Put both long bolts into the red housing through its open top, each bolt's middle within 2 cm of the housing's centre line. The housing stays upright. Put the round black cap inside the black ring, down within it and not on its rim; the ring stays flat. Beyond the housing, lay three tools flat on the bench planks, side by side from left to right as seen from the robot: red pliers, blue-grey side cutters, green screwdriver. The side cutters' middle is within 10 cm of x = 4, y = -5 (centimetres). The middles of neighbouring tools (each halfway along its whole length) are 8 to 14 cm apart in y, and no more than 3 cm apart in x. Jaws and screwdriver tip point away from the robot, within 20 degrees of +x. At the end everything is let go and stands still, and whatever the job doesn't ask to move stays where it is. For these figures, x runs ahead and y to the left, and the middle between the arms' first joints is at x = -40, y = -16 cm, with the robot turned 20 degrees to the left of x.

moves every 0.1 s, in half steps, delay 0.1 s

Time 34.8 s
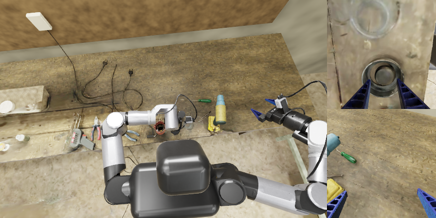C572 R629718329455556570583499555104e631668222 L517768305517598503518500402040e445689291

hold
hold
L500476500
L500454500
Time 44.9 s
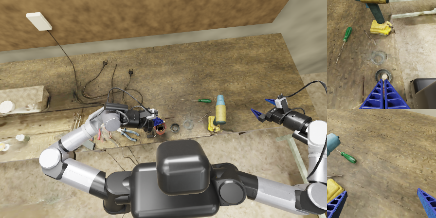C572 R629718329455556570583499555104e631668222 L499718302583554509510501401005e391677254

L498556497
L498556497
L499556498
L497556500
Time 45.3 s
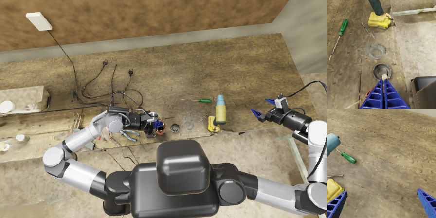C572 R629718329455556570583499555104e631668222 L498729302584554508510501400005e391682253

L497556500
L497556500e504546495
L490560497e502546493
L483562498496500505500
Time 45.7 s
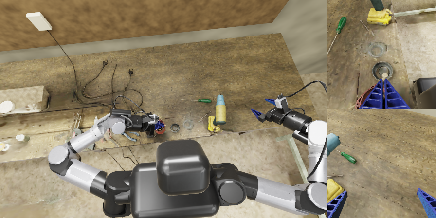C572 R629718329455556570583499555104e631668222 L499739302584553509509501400005e392688253

L497530502
L497524500
L498512501500500500514
L498506501500500500509e502514496
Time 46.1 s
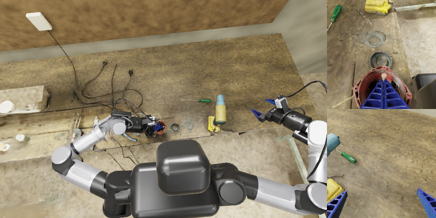C572 R629718329455556570583499555104e631668222 L497746302583555508509501400006e392693252

L500502500500500500505e502512496
hold
hold
hold
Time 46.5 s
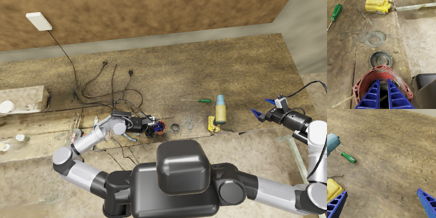C572 R629718329455556570583499555104e631668222 L497746302584554508509501400013e392694252

L492482499
L486462498
L483450500
L482448499
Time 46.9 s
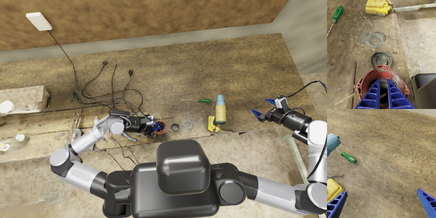C572 R629718329455556570583499555104e631668222 L495742302583555508509500400013e391692251

L486460501500500500540e493492488
L490472500500500500540e497504490
L496488498500500500540
L500496500500500500522
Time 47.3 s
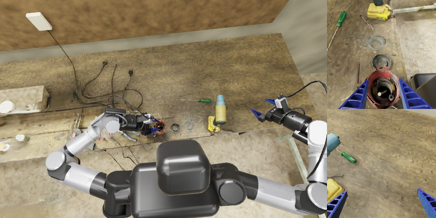C572 R629718329455556570583499555104e631668222 L493735302583555508509500400051e390689249

L502500499500500500510
hold
hold
hold
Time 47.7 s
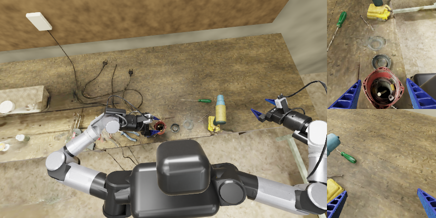C572 R629718329455556570583499555104e631668222 L493734301583555508509500400067e390689249

hold
L494502502498498501500e499502496
L477510512496492505500e497506492
L452522526491484512500e496510488
L424530539486474518500e495514484
L398538547482464523500e496518478
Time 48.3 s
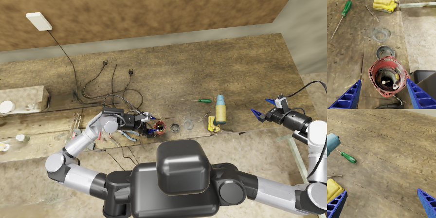C572 R629718329455556570583499555104e631668222 L486738305579560512518496402067e390691247

L370542553479454528500e495520474
L343546550476444531500e494520469
L318542544473432530500e494520465
L299540525470424530500e494518459
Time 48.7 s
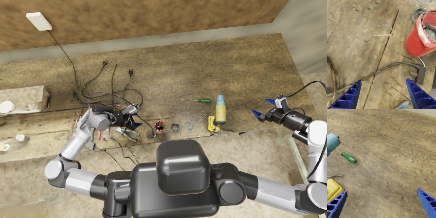C572 R629718329455556570583499555104e631668222 L457747315557578525553488416067e389694241

L288534507472418529500e496516458
L288526484473414528500e495514456
L301518461475416524500e496512458
L325510446479424518500e498510461
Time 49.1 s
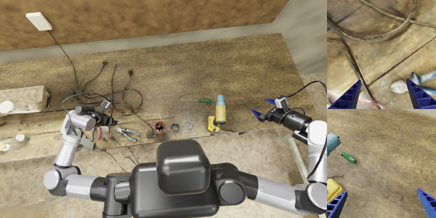C572 R629718329455556570583499555104e631668222 L414753315521593531593491464067e388697233

L354506442484434515500e498506467
L393502450487450512500e499504476
L439500466492470506500e500502487
L478500487497488502500e500502493
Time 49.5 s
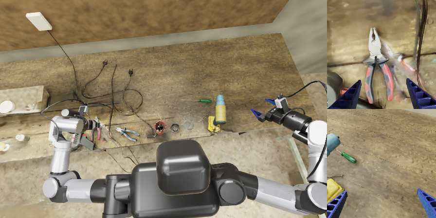C572 R629718329455556570583499555104e631668222 L387754304499597525600500506067e387699228

L494502495
hold
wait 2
L500520500
L498540501
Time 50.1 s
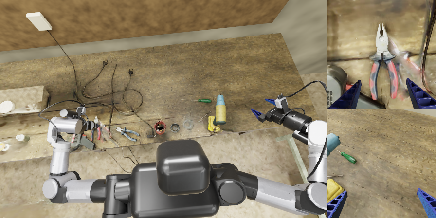C572 R629718329455556570583499555104e631668222 L385755303497597524600501509067e387699227

L500560503
L498568504e504512495
L501560504499500498493e503510498
L498546501499500498493
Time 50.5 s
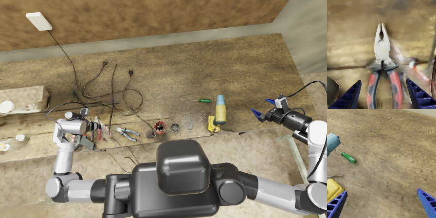C572 R629718329455556570583499555104e631668222 L385766304497597524600501509066e388703226

L500528503502500499495
L500518503
L501508502500500500460
L500504500500500500460
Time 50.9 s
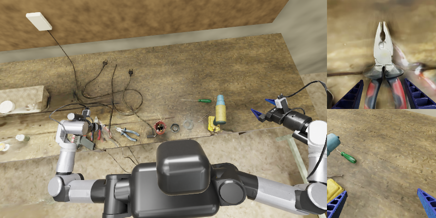C572 R629718329455556570583499555104e631668222 L385771305497597524600500510054e389704226

L501500502500500500460
L500500500500500500460
L500500500500500500460
L500500500500500500460
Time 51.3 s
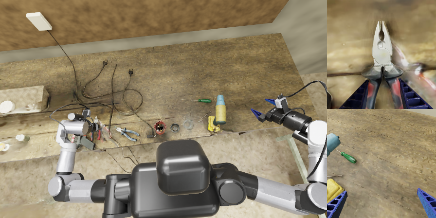C572 R629718329455556570583499555104e631668222 L385771305497597524600500510045e389704227

L500468500
L500436500
L514406512
L530398520503504500490
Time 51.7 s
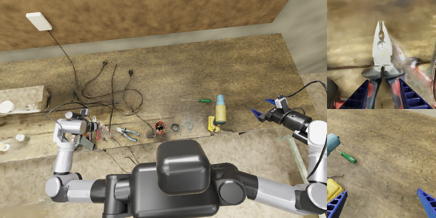C572 R629718329455556570583499555104e631668222 L386764304498597523599500510045e388701228

L550408530503508500490
L562426533501508502490e493440540
L555450526500508500490e493442530
L533466518
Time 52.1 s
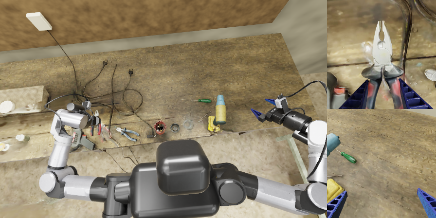C572 R629718329455556570583499555104e631668222 L396747309498597524600500506045e386692234

L518486507
L507494502
hold
hold
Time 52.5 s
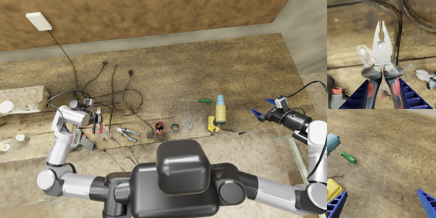C572 R629718329455556570583499555104e631668222 L399744311499597524600500505045e386689237

hold
L505502506e501506504
L517512522502498493490e508520517
L536528545503496488490e516542535
L561540564502496483490e530556560
L591544582502500479490e546562581
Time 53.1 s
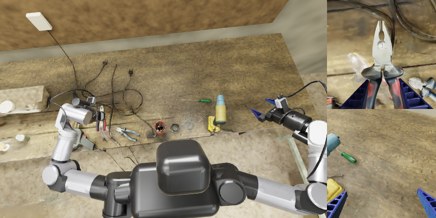C572 R629718329455556570583499555104e631668222 L404748317504597525600494506045e389694242

L622544593498504481490e566560601
L653538598498510487490e586548618
L679526596497518492490e604530622
L694512585497522500490e622510619
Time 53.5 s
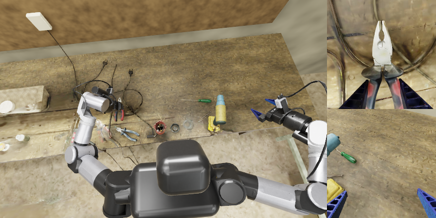C572 R629718329455556570583499555104e631668222 L431757336516596523599483502045e404705262

L696496571499524508490e632490609
L684484552501526514490e633474590
L660476537504526519490e624466569
L628476524507522520490e606466548
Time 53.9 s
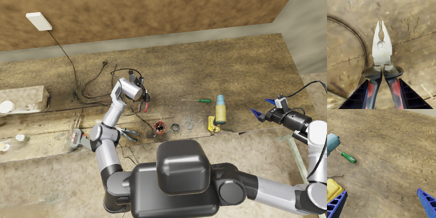C572 R629718329455556570583499555104e631668222 L470756349514597520598489485045e429704283

L594478515508516517490e582472529
L552486509506508511490e549482516
L518494504502504506490e519492506
hold
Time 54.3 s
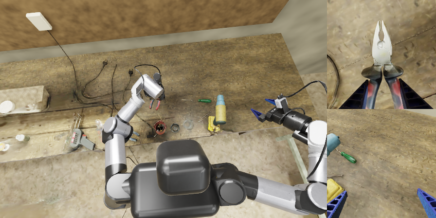C572 R629718329455556570583499555104e631668222 L486752351507597523597499475045e444699289

hold
hold
hold
L500516500
L500532500
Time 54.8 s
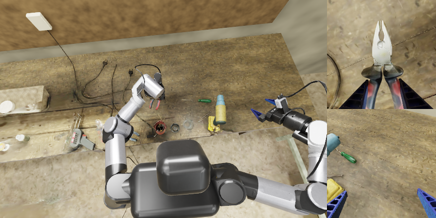C572 R629718329455556570583499555104e631668222 L486753351506597524597501475045e444699289

L500546500
L500550500
L500550500e491510494
L500550497e491508494
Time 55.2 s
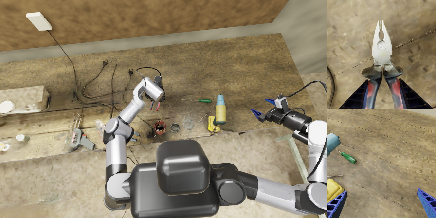C572 R629718329455556570583499555104e631668222 L486761352506597524597500474045e444702288

L496542501
L500538500
L500528500
L502520499
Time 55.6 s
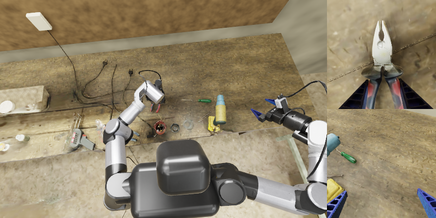C572 R629718329455556570583499555104e631668222 L486769351505597523597501474045e444704287

L500512500502498499515
L500506500500500500515
L500502500500500500513
hold
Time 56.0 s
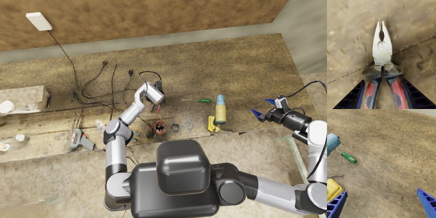C572 R629718329455556570583499555104e631668222 L486771352505597524597501475057e444705287

hold
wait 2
L500478500
L500454500
L502434503
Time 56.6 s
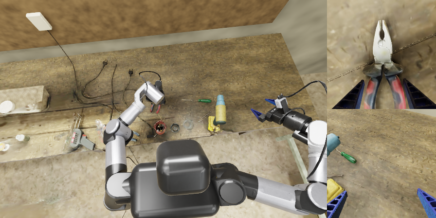C572 R629718329455556570583499555104e631668222 L486769351505597523597501475058e444704287

L501432502
L501448502502500499510
L501464502502500499510e490468507
L502484499499500498506e492476506
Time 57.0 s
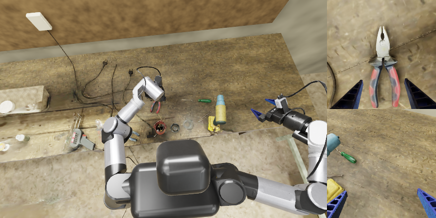C572 R629718329455556570583499555104e631668222 L486758351506597524597500475064e443699289

L498492504
hold
hold
hold
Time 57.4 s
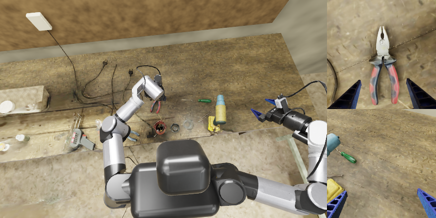C572 R629718329455556570583499555104e631668222 L486756352506597524597500475067e442696289

L499498498e500498500
L494496499500496500500e494498499
L489494498502490499500e487496500
L483490498502484499500e478494497
L478488494503482498500e472494496
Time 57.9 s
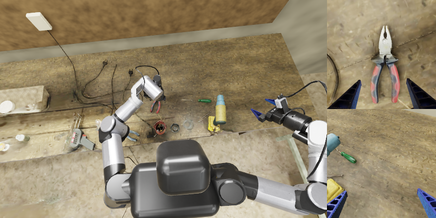C572 R629718329455556570583499555104e631668222 L485755351505597524598499480067e440696289

L474488492503478498500e465492494
L468488487503474498500e461492492
L465488484502472496500e456490488
L460490477502470496500e452488486
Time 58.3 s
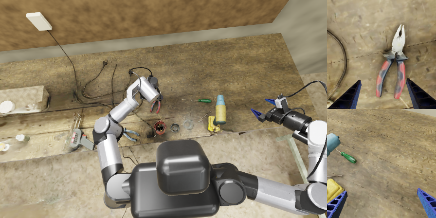C572 R629718329455556570583499555104e631668222 L479753350503596527600497498067e433694288

L458492471502466496500e450486483
L458492464502466496500e448486481
L454494459500466497500e449484478
L452498453499464498500e449482476
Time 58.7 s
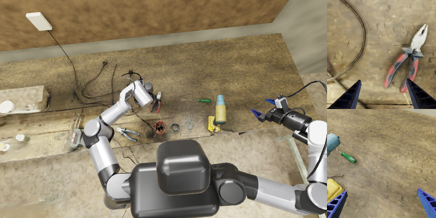C572 R629718329455556570583499555104e631668222 L470750344499596529597494524067e423691284

L452502446499462498500e450480473
L450504437497462500500e449480468
L450506433496462498500e450480467
L450508430494462499500e454478465
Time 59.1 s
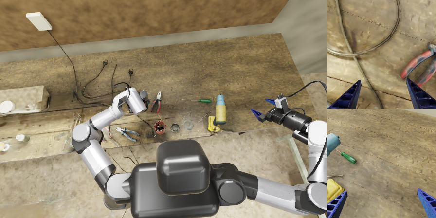C572 R629718329455556570583499555104e631668222 L460750333493596527585492551067e413687278

L452510429496464501500e456478465
L455508426497464502500e461478464
L457508422496466501500e464478465
L460508423494468502500e466480465
